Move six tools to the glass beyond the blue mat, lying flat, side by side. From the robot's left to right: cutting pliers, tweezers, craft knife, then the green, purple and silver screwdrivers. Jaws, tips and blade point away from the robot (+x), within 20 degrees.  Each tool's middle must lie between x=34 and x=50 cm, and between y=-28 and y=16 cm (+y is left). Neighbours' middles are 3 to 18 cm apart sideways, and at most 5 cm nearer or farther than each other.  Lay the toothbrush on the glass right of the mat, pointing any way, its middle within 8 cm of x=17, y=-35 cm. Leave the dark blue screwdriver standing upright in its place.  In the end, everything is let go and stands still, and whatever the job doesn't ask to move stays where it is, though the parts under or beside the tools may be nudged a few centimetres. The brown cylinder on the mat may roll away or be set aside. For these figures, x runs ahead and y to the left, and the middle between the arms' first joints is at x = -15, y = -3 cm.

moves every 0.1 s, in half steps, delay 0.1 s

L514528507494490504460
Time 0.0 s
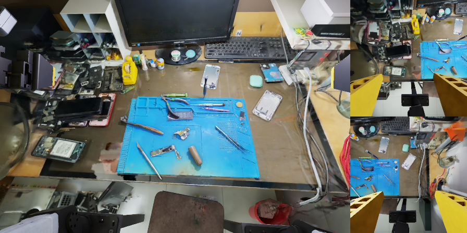C561 R586559301501587548600501496094 L431562305504587548600498495093

L527556511486480507460
L549570529488472507472
L556562543498464506493
L565564564506452504500
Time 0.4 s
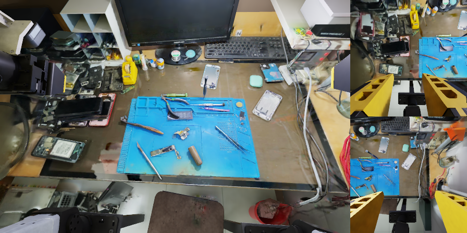C561 R586559301501587548600501496094 L440571307500591541600500499047

L574568574510442503500
L587558593516432497500
L597544605524426491500
L599548605527420489500
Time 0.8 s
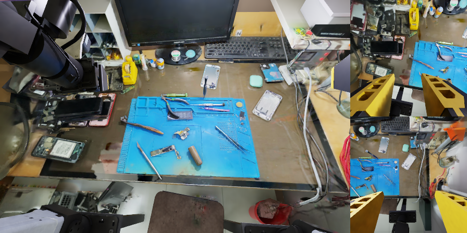C561 R586559301501587548600501496094 L457584318490591539598502521047

L601550601529418488500
L592562583521418491500
L581576564510420497500
L579582562510424497500
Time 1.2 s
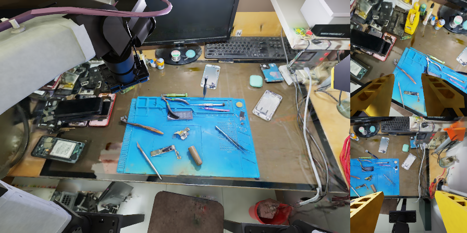C561 R586559301501587548600501496094 L475597332481590539585496552047

L579586558510428499500
L570586548510438501500
L560584539508446500500
L539584528510456501500
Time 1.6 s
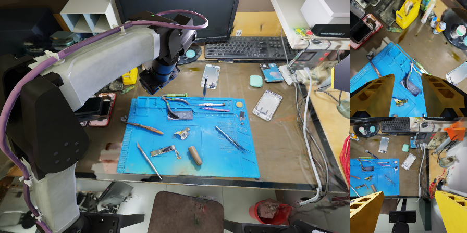C561 R586559301501587548600501496094 L492612343474589537567489574047

L525584525512464499500
L507570516502478498500
L497558518492490496500
L493540510490496497500
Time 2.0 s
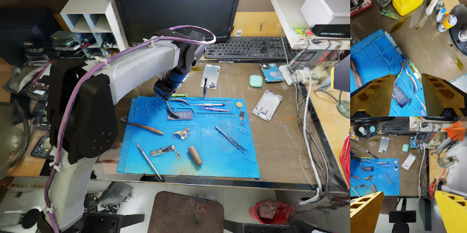C561 R586559301501587548600501496094 L495623347472589535557486581047

L496526504492498498500
L496512502
L498508500
L496510498
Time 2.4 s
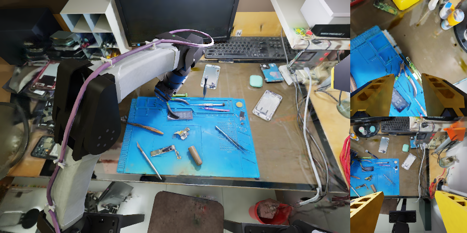C561 R586559301501587548600501496094 L495625348474590534556486582047

L496510498494500502500
L496510496494500502500
L494510496494500502500
L494508496494500502500
L494508496494500502500
L494508496494500504500
L494508496494500504500
L494508496494500504500
L483488489502494498500
L473468481508488492500
L479486489504494494500
L494492506504498496500
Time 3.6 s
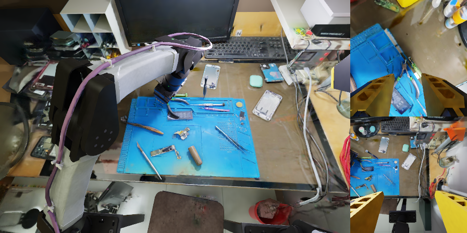C561 R586559301501587548600501496094 L493627345473591532555487583047

L505490516
L505494510
L502496506
hold
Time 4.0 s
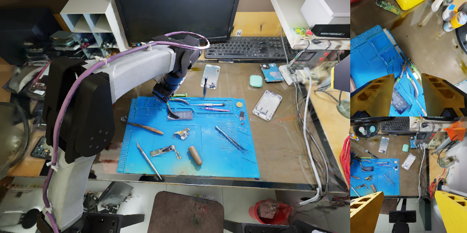C561 R586559301501587548600501496094 L494626347475590535554483582047

hold
hold
L496518498494498504486
L494540496490494505486
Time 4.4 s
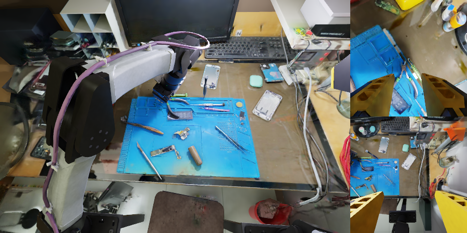C561 R586559301501587548600501496094 L494626347475590535554483582041

L491558489485494509492
L485572481481494511500
L483560477483494511500
L485544479485494509500
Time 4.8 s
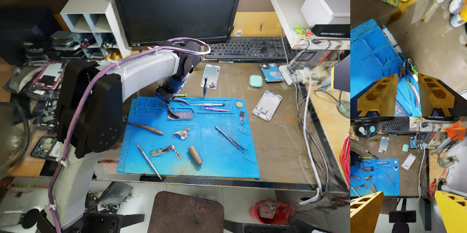C561 R586559301501587548600501496094 L494634347472591531554488583033

L487526483490496507500
L487516485492496506500
L487512485492496506500
L489510485492496506500
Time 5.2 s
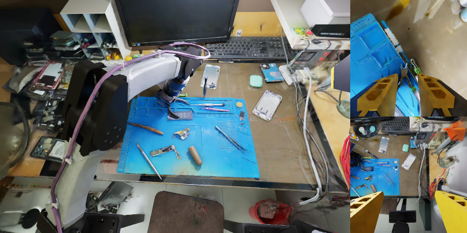C561 R586559301501587548600501496094 L494636347471591530554490584033

L489510485492496506500
L487512485492496506500
L487514483492496506500
L487514483492496506500
L487514483492496506500
L487514483492496506500
L487514483492496506500
L487512485492496506500
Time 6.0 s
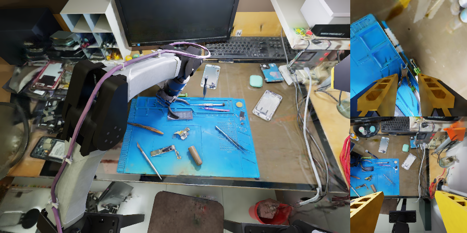C561 R586559301501587548600501496094 L494636347471591529553490584033

L491510487494498504500
L492506492
L494506494
L494506494
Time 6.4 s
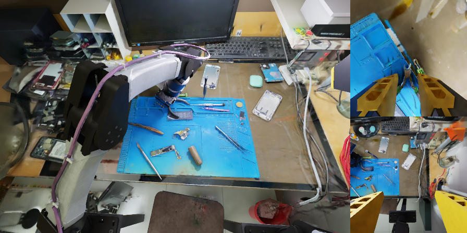C561 R586559301501587548600501496094 L493636346470591527553492585033

L494506494
L494506494
L494506494
L494504494
L496504494
L496504494
L496504494
L496504494
L494512492496500502482
L495520490494500504482
L496520494496500502482
L498518498498500502491
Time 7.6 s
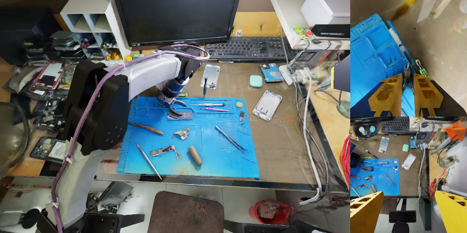C561 R586559301501587548600501496094 L492637345468591526552494585014

L500512498498500500486
L502508500500502500486
L508452508510502493486
L513398517521502485490
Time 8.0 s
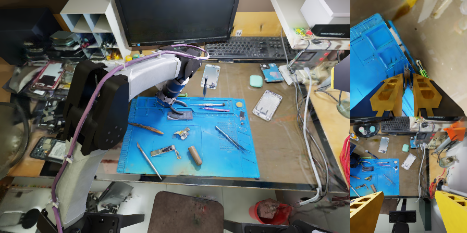C561 R586559301501587548600501496094 L492637345468591526551493586014

L506380508517506487490
L496366496510510493490
L492412504498524502489
L491464522488534507489
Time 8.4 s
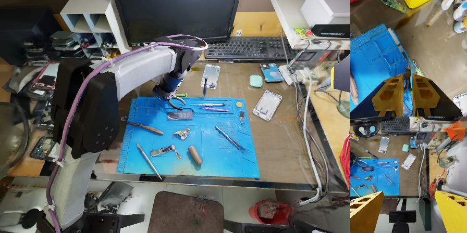C561 R586559301501587548600501496094 L491627345471591528552490585011

L497474564496550504489
L499476596504560500490
L495480602504574502490
L498478612508584500490
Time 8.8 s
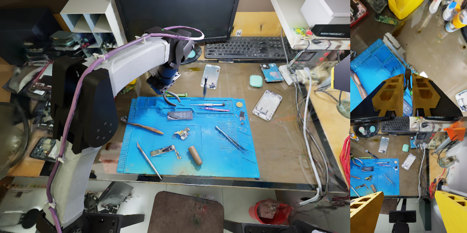C561 R586559301501587548600501496094 L487626353474592529569497572011

L502480612508592502490
L504482610510596503490
L504488610512600503490
L504492608512600503490
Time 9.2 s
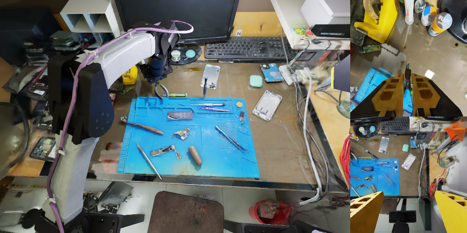C561 R586559301501587548600501496094 L481628364485593533592501540011

L506498606516596501490
L511502603518590499490
L512530569512578499490
L516552543506570498490
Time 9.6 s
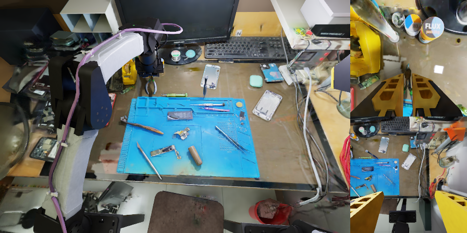C561 R586559301501587548600501496094 L476634373496594533600503503011

L524528539512550497490
L532504546518534495490
L531482550520522493490
L532482548521516491490
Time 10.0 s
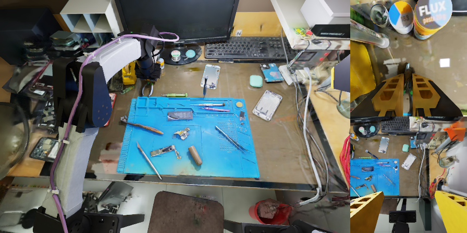C561 R586559301501588548600501496094 L475639374501595531599504487011

L528482546521512491490
L526482539518510493490
L524482539518508493490
L524482539518508493490
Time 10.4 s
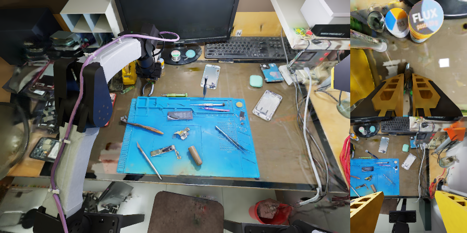C561 R586559301501588548600501496094 L476639375502595532599503485011

L524482539518508493490
L524482539518508493490
L524482539518508493490
L524482539518508493490
L522484535516506493490
L516486529514504495490
L511488521510504497490
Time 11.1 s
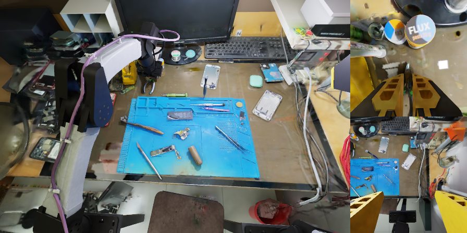C561 R586559301501588548600501496094 L477638378504593536599502483011

L509490515508502496490
L507490512506502496490
L507492512506500498490
L507492512506500498490
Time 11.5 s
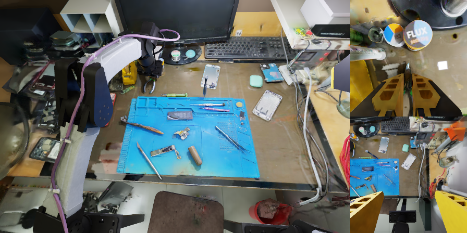C561 R586559301501588548600501496094 L478638378505593537598502482011

L507492512506500498490
L503492510
L505492510
L505492510
L505492510
L503492510
L503492510
L503492510
L503492510
L503492510
L503492510
R486530507494488498460 L504498508
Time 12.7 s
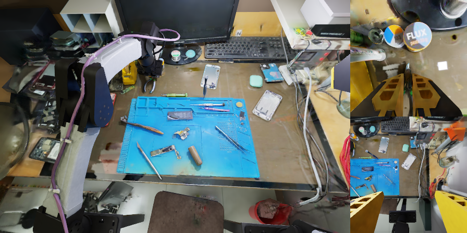C561 R586559301501588548600501496094 L478638379505593537598502482011

R473560515486476493460 L504506506502500498490
R456578532486464491472 L502510502
R447572549495454488493 L500512498
R432568565503442490500 L500514498498500500514
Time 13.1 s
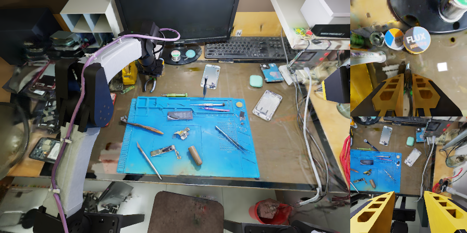C561 R580570303495592540600501509049 L478638379506592539598501482011

R418570572508432494500 L500514498498500500514
R414572574510424493500 L502502498500500500513
R410572575512420493500 L502484498
R416568574517418491500 L504424506512500497500
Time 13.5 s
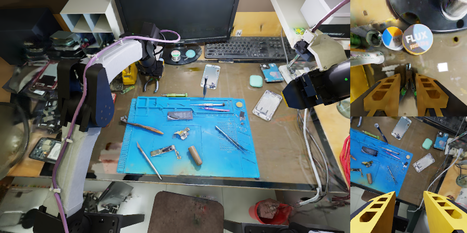C561 R569583311486592536591497542049 L478639380506592539598501482024

R418568574519416489500 L503372514522500493500
R422568570521414489500 L490364499516492497500
R422568570521414489500 L479352489512482501500
R420572568522414491500 L469352478510478505500
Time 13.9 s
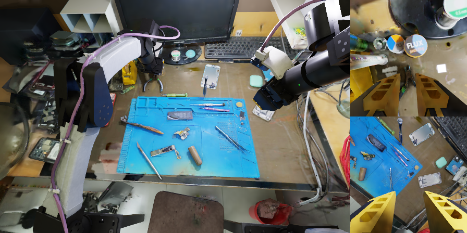C561 R558595320479592533568490573049 L479632381507590542599501483024

R420576566524414493500 L462362470508476508500
R418572572528414493500 L451388447501476510500
R416566578532416496500 L444406431499476510500
R418560580534422498500 L433404412502474506500
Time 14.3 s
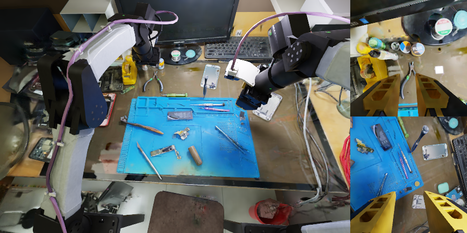C561 R549609329471591530534481592049 L475621377502590544599502490024

R420550580534428500500 L425396402508472504500
R437560551526440501500 L414388391512470503500
R451574521516450503500 L402384385516468501500
R473552523510474499500 L393394372516468501500
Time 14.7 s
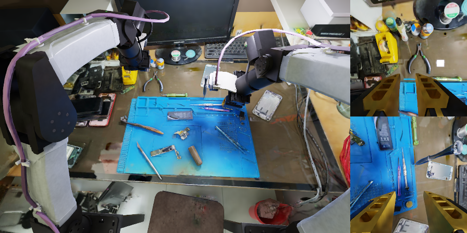C561 R542621336464589529507471596049 L466611359497591541600503499024

R490536530506494494500 L391410364514468501500
R493514528506500496500 L402436345502478498500
R493500524506500496500 L415456327490490495500
R489494519506498498500 L415462327488492495500
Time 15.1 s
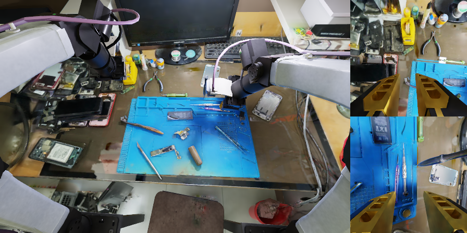C561 R542626338466589529504471595049 L451601338494590542599502511024

R487494517 L415466325488494495500
R487496513 L415464335490496495500
R487498511 L418462341490500495500
R487498511 L431468358490504495500
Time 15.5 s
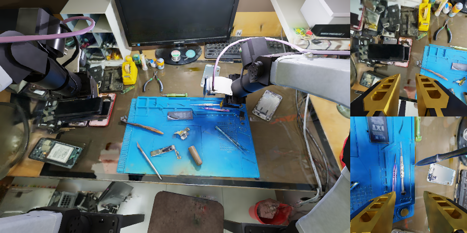C561 R543626339466589530504470595049 L436594317493591542599499517024

R487498511 L445476367488508495500
R487498511 L464492382486512493500
R487498511 L478502393486512493500
R487498511 L491502447492512496500
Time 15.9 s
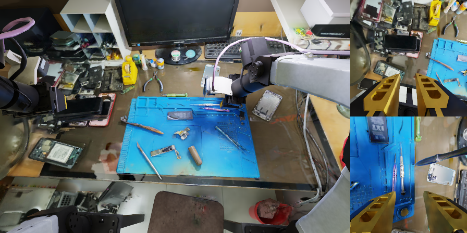C561 R542626339466589530504469595049 L425589304494591541598498518024

R488500507 L498496496500512498500
R492500504 L503496510502510498500
L504494506504506498500
L504486500506504500500
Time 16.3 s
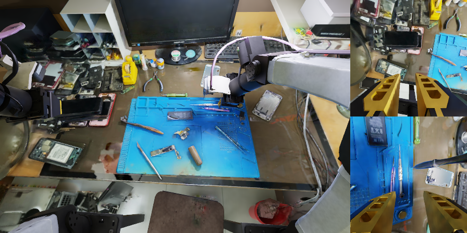C561 R541626340466589530503469595049 L424591304497592539599498514024

L502482494506502500500
L502484494506502500500
L502484492506502500500
L502486492
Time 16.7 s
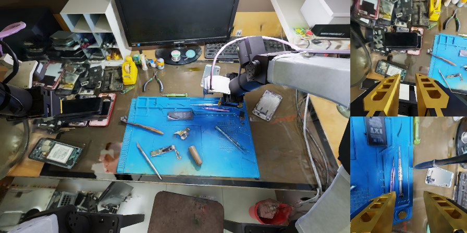C561 R541626340466589530503469595049 L424590304497592539599498513024

L504486492
L504486492
L502486492
L502486492
L502486492
L504486492
R500518496494500500473 L504486492
R498538494490500499473 L502486492
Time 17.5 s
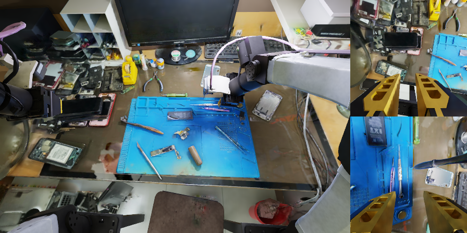C561 R541626340466589530503469595036 L424590304497592539599498513024

R501554490486500497486 L502486492
R501558484484500497500 L502486492
R501544486486500499500 L502486492
R501530488490500499500 L502486492
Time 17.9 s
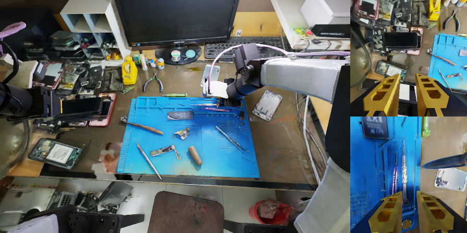C561 R541635339467592523502476597022 L424590304497592539599498513024

R500516492 L502486492
R501510490 L502490492
R501508490 L502496494
R501508488 L500502496
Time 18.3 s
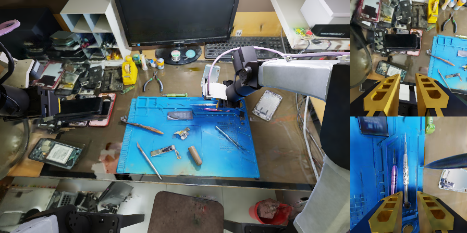C561 R541635339467592523502476597022 L425588304497591542599498513024

R501508490 L500504496
R501508488 L500504496
R501508490 L500504498
R501508488 L500504498
R501508488 L500504496
R501508488 L500504498
R501508488 L500504498
R501508488 L500504496
R501508488 L500504498
R501514488494500500500 L500504498
R501520486492500500500 L500504496
R501524484490500499500 L500504498
R501528484490500499500 L500504498
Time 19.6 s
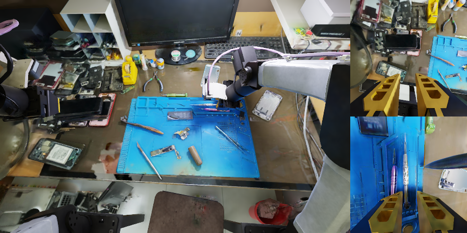C561 R541636339467592523502476597022 L424588304497590542599498513024

R501526482490500499494 L500504498
R503526480488500499494 L500504496
R503524480488500499488 L500504498
R503522480490500499492 L502504498
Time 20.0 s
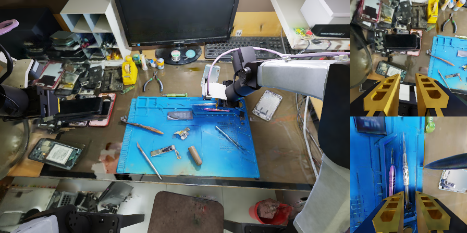C561 R541637340467592523502476597012 L424588304497590542599498513024

R501514482492500500489 L502504498
R503508484494500500494 L502504498
R500454494508500500500 L502504498
R498402506520500503500 L500504498
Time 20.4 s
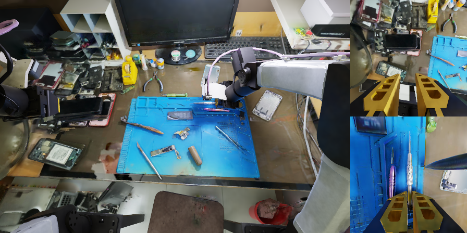C561 R541637340467592523502476597005 L424588304497590542599498513024

R504390492518496505500 L500504498
R509384480514492505496 L502504498
R519420445499490510496 L500504496
R529460413485490513496 L500504498
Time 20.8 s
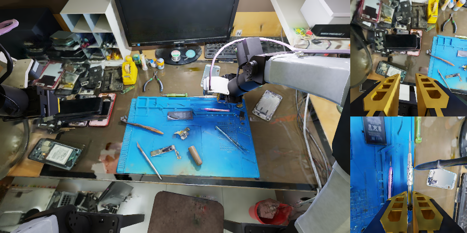C561 R540625340465589529500469595005 L424588304497590542599498513024

R543470398479496515496 L500504498
R556460395479504513496 L502504498
R560440417483520513496 L502504498
R562428431485534515496 L500504498
